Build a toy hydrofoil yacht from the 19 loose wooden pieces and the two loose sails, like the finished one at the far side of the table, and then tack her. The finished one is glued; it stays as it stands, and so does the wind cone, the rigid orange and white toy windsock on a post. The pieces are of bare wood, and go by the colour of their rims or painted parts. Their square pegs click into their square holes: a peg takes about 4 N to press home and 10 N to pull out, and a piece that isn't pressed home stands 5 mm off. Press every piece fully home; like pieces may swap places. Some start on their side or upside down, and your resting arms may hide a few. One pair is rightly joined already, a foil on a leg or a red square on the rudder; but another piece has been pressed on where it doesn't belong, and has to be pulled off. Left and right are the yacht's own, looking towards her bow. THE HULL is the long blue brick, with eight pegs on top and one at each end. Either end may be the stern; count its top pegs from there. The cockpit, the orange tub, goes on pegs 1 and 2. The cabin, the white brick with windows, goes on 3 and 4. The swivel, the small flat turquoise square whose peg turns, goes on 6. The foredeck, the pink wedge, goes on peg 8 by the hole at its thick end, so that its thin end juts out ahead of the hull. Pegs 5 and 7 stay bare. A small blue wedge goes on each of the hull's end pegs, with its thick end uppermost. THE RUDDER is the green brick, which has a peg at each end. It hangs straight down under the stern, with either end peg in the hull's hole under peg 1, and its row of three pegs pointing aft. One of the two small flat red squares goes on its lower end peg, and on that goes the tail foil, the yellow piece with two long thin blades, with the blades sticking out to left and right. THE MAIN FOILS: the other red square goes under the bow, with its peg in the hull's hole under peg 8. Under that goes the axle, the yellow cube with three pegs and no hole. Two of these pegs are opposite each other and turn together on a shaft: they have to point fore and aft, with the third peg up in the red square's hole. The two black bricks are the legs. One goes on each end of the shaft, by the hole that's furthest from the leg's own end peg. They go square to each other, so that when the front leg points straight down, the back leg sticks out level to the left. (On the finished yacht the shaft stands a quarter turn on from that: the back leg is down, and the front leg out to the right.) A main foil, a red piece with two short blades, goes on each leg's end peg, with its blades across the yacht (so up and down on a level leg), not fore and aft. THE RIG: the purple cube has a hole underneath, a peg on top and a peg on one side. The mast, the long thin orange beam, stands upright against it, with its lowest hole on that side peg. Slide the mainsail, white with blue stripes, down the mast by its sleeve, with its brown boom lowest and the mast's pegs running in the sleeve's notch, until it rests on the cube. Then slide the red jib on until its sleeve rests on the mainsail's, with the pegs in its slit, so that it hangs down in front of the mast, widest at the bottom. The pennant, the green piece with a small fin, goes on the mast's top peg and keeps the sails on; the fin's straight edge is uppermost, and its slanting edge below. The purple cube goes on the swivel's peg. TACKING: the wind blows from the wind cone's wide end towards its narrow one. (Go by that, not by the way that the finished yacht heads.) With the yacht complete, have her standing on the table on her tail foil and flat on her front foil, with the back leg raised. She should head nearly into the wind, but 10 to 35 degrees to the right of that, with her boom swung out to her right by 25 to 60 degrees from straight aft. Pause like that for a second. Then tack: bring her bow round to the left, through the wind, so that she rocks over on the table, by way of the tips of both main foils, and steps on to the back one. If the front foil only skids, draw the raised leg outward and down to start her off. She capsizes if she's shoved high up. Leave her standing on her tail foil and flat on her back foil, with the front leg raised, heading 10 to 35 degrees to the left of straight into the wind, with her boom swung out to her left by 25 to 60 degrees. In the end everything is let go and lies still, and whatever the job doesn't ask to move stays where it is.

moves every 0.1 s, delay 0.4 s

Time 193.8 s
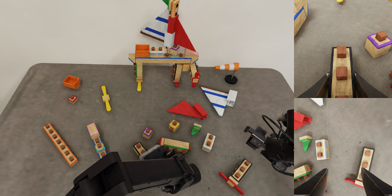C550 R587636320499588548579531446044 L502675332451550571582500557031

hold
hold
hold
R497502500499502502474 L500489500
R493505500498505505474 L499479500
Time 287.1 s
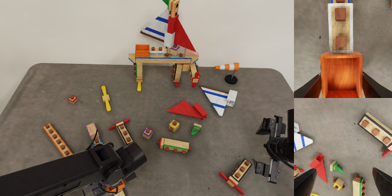C550 R587636321499588548473546415075 L479664304489597520588501547052

L500497502
L500497502
L499498502
L499498502
L499498502
L499498502
L499499502
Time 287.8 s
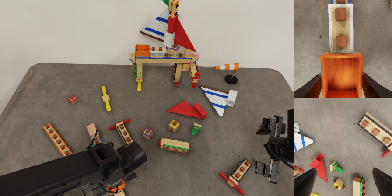C550 R587636321499588548473546415075 L479663304489597519588501547052

hold
hold
hold
hold
hold
L500502500
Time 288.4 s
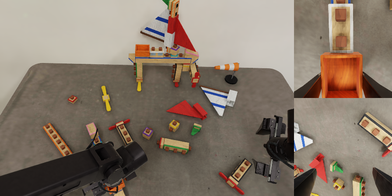C550 R587636321499588548473546415075 L479663304488597520588501547052

L500505500
L500504500500500500515
L500503499500500500515
L500502499500500500513
L502504495
L502504494497500499500
L501504494496501499500
L501504495496500499500
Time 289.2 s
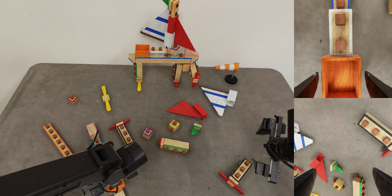C550 R587636321499588548473546415075 L478663306487596524588500548065

R493500506497499501470 L502494494497500499500
R486499513494499502470 L502483494
R477501519492499503481 L503476495
R473503521490500504500 L503476495
R480503514492500503500 L501484496
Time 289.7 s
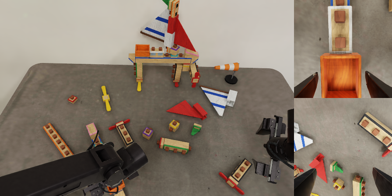C550 R586635321498588547474545415065 L479663305488597521588501547065

R479505512492501502500 L502490512499501500481
R474507514490500501500 L505494527500502499481
R471509516490500501500 L506495534501503498488
R472510512490500500500 L505497535502504498500
R471511510491500499500 L504499537502504499500
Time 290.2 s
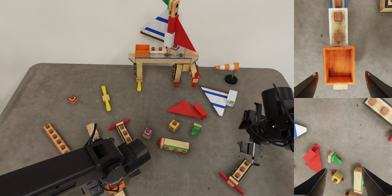C550 R576636331492593536474533409046 L480654304488597521588501547058

R470513510491500499500 L503500539502504499500
R482509505493501499500 L502499525501503499500
R483510503494501499500 L500500525502503499500
R478512503493501498500 L498501532502503499500
R470516505491500498500 L496502540503503499500
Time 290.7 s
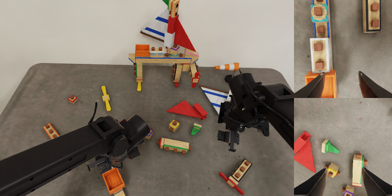C550 R560641339490597522477519405046 L482653323491597524590497544047

R481512502493501498500 L498500527502503499500
R483512500494501498500 L498501526502503500500
R480513499494501497500 L495502532503503500500
R474517499493500497500 L491503539503503500500
R484512498495500497500 L494501527503503500500
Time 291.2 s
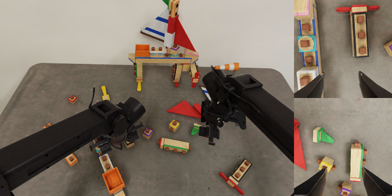C550 R550645342491599514477512403046 L481654335492596527591496542047

R487511497496500497500 L495501527503503500500
R485512497495500497500 L493502532503503501500
R480516496494500497500 L488504539504503501500
R488512496495501497500 L492503527503502501500
R491510496496501497500 L492502527503503501500
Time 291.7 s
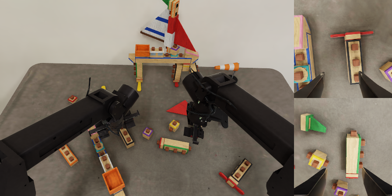C550 R541650343494599508478507403046 L478655348492595531592495539047

R490511496496501497500 L490502532503503502500
R487515495496500497500 L485504539504503502500
R491511495496500497500 L489503527503502502500
R495511496497500497500 L490503526504502502500
R497512496497501497500 L488504531504502503500
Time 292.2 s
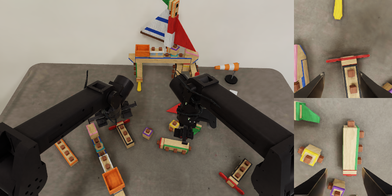C550 R534655343496600504479503402046 L474657362491593535593495536047

R496515496497500498500 L485506537504502503500
R498511496 L481506538504502504500
R500506497 L484506535504503504500
R500504497 L487505528504503503500
R500503497 L490505524503502503500
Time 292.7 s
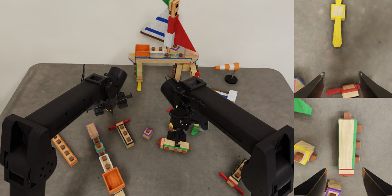C550 R530659342498600501479500402046 L468659376489591540594496534047

R500503497 L493505522503502502500
R500503497 L494505519503501502500
R501503497 L494505516502501502500
R501502498 L496502511
L497503509
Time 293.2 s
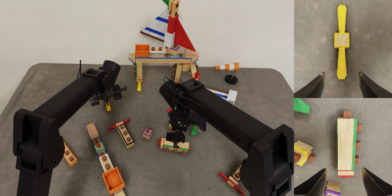C550 R530660342498600500480500402046 L462662389486589544595499532047

L497504508
L497507508501501501500
L496507508
L497506510
L497505509
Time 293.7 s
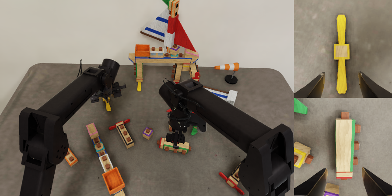C550 R530661342499600499479499402046 L461663393485588546595500531047

L498503506
L500501504
L500501504
L500501503
L500501503
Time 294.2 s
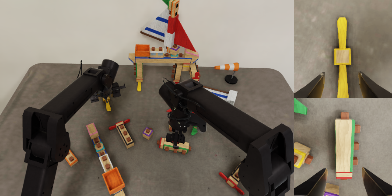C550 R530661342499600499479499402046 L460666395485588546595501531047

L500501503
hold
hold
hold
hold
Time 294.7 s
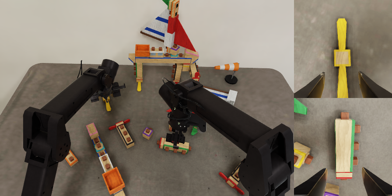C550 R530661342499600499479499402046 L460666396485587546595501530047

R500507500 L498509506
R500514500 L496518511501500500500
R499511502 L497515508
R499512503 L498513507
R499513503502501500500 L499512508
R499514502 L498515508
R498508503 L499509504
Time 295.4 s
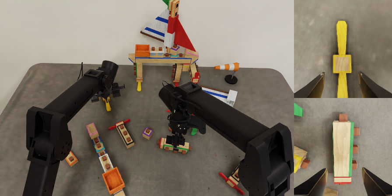C550 R530664341500600498479498402046 L459670399484587547595501531047

R498507503 L500506504
R499508503 L501505504
R500509502 L500507504
R500507502 L500507503
R499507503 L500503502
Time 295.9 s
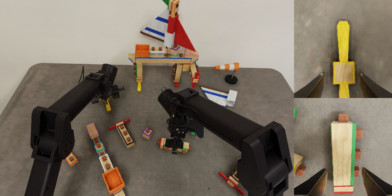C550 R530670341500600499478499402046 L458675402484587548595501531047

R499507503
R500507502
R500504502501500500460 L501501500500501500460
R500501502501500500460 L501501500500501500460
R500500502501500500466 L501501499500500500468
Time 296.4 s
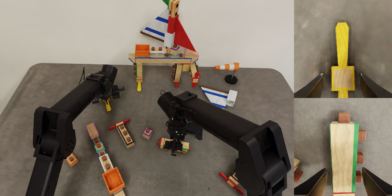C550 R530673341500600499478499402046 L458677403484587547595501530047

R500500502501500500469 L500501499500500500470
R500500502501500501469 L500501499500500500470
R500500502501500501469 L500501499499500500470
R499500502
R499500502
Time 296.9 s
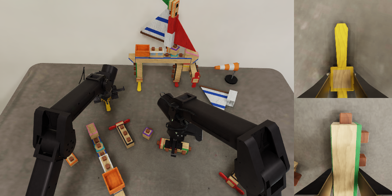C550 R530674341500600499478499402031 L458677403485586548595500530031

hold
hold
R500489501 L501490499
R500478501 L501479499
R496470505503496504490 L510466492505497497490
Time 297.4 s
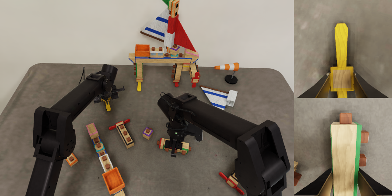C550 R530674341500600499478499402031 L458677403485587548595500530031

R494468508505492508490 L520461484509495494490
R491470512508489512490 L518469491509496495490
R489471515510488513490 L510483501507498497490
R488471516512487513490 L499497503503498500490
R489471515513486512490 L495498503
R490470515514486512490 L498495503
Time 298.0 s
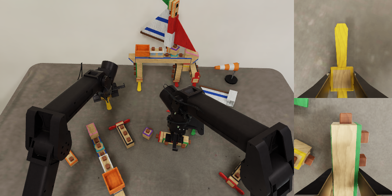C550 R528663346489599508487506401031 L464665398488585552594494532031

R490469516514486511490 L498495503
R492472513513488509490 L507488493505498497490
R493475510512489507490 L515481482508496494490
R494476509512490507490 L521474477510495492490
R495483506508493505490 L518481486508497494490
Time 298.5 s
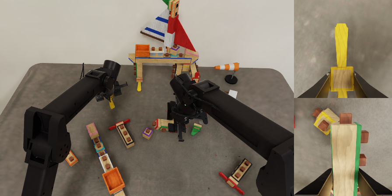C550 R524652353470593521502523403031 L463665398487584552594493534031

R496482506508494504490 L514487484507496493490
R496479506510493505490 L513489477507495492490
R496474508512492506490 L517484471509494490490
R496480506509494504490 L516485483508497493490
R496481506509493504490 L514489483507496492490
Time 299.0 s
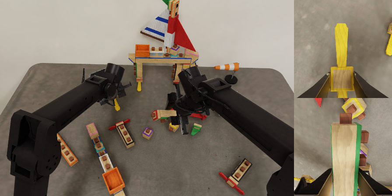C550 R523645357461587530511537408031 L469658389492580560591481537031

R498478506511492504490 L514492476508495491490
R498473508513492505490 L519490471509495489490
R500471508515492505490 L527488474509496487490
R502471507515492506490 L527489476509495486490
R503473507515492505490 L524491479508495487490
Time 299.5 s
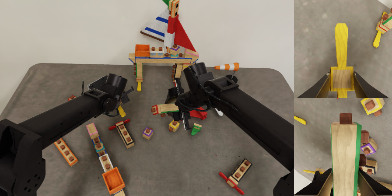C550 R523638359453580537518550415031 L475654377497574567585466541031

R507474507515493505490 L527490481507495487490
R511475506516494505490 L531490482506495486490
R513474507516495505490 L530490483506496486490
R519478505516496505490 L531491484505496486490
R527483503516498505490 L532490485505496486490
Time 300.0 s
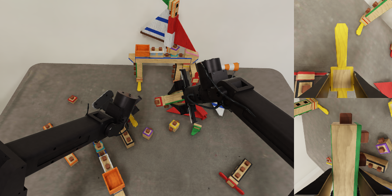C550 R525629362444569546522566428031 L488650365507565575574446540031

R532486502516499505490 L533490485505496486490
R518485503512499504490 L521494490503497491490
R518490499511500504490 L522495490502498491490
R523495493511500505490 L525494488502498490490
R533498492512502505490 L534491484503498487490
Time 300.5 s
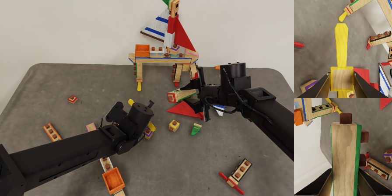C550 R538624364440555557519580443031 L504646357516557581557428539031

R520493496510501503490 L524492489502499490490
R517494493509501503490 L522492489502498490490
R520499487509501503490 L525492486502498489490
R527504485509503503490 L534491481502499487490
R515498491508501502490 L522493488501499491490
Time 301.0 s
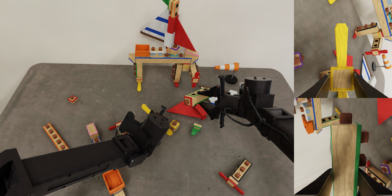C550 R550627361440546566512586451031 L517644350524552582545419538031

R512499488508501502490 L520493488500498491490
R514503482509501503490 L523493484500498489490
R515505482507502503490 L527494480500500489490
R512503482507501503490 L525494481500500489490
R509503482507501503490 L521493484500499490490
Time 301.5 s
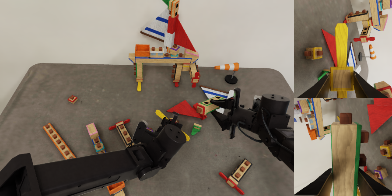C550 R560631355442539572507590456031 L527641344529546584530412538031

R506503484506501502490 L518494486500499491490
R501500488505500502490 L516496488500499492490
R497498491505499502490 L513497490500499494490
R496498493504499502490 L511497492500499495490
R496497494503499501490 L508497493500500496490
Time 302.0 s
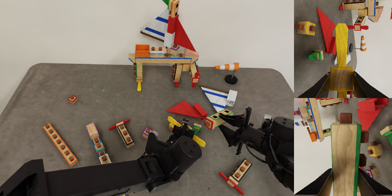C550 R566639345445534576501591460031 L539638335537541583515409538031

R496495496503499501490 L506498495
R494495498502498501490 L506499498500500498490
R492495499 L506500499
R491496499502498501490 L507501499
R491497499501499501490 L508500499500500499490
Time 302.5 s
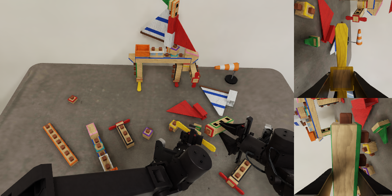C550 R566642341445532577498592460031 L544637331540539583508408539031

R493496500 L505501499
R496494501 L502501499
R498492501503499500490
R498492501503499500490
R498492501503499500490
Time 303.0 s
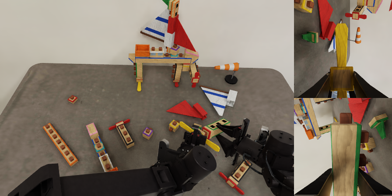C550 R563644340444533576497591458031 L546638331540538583505408539031

R498492501503498500490
R498493501
R498495501
R499498500
hold
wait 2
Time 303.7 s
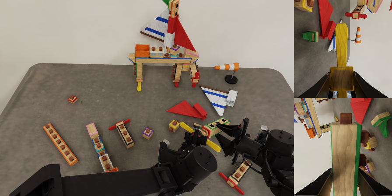C550 R563642340443532576497591460031 L547637331540538583505408539031

L503501502
L506502504
L505503504
L504502503
L504501502
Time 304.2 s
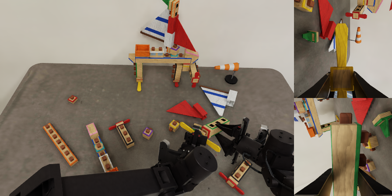C550 R562642340442531576497592460031 L548638332540538583505408539031

L505501502
R495499498500498501490 L507502501499502499490
R490498495500495502490 L509503501499503498490
R486497493500493503490 L509503499500502500490
R483496490500491503490 L509503498502502502490
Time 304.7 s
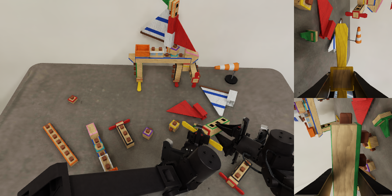C550 R562642340442531576498592460031 L549638333539538584506408539031

R483497490500491504490 L509503500502502502490
R484498490499491504490 L509504501501503502490
R483498489498490504490 L509505500499504501490
R482499488498489504490 L508505498499504501490
R481499488498489505490 L508505497500505499490
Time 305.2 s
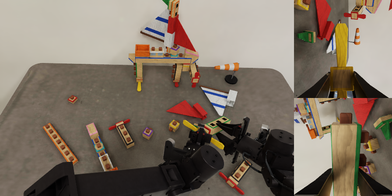C550 R563641341445531577498592462031 L550638334537536586505407536031

R481499488499489505490 L507505497501506498490
R481499487499489505490 L507505497498507496490
R481498488499489504490 L508504497495508495490
R482497488499489504490 L509504496493509495490
R483497489499490504490 L509503497491509496490
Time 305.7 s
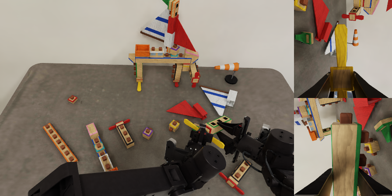C550 R564641342446531578498592462031 L551638335536534587504406535031

R486497491500491504490 L508502496492506498490
R487496491501491503490 L509502496493505500490
R487495492501491503490 L509502497495503500490
R488496492501492502490 L510502497496502500490
R488496492501492502490 L510503497500501499490
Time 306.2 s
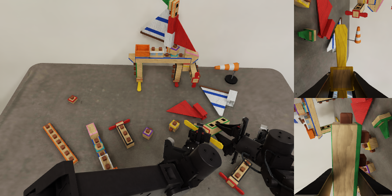C550 R562642341444532576497591459032 L550639334540538583504409540031

R488497492501492502490 L510504497503502498490
R488496492502492502490 L510503497505505497490
R488496492501492502490 L510502497506507497490
R492498494500494502490 L508501497503507498490
R495499495499496502490 L506500497499506500490
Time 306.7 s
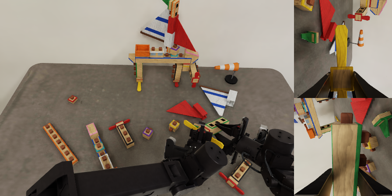C550 R562642341443532576497591459031 L550639334535540585505409540031

R498501497498498503490 L505501496497506500490
R501502498498500502490 L503501496496506500490
R504502500 L504501496496505499490
R504503501 L502501495496505499490
R505503501 L500501494497504499490
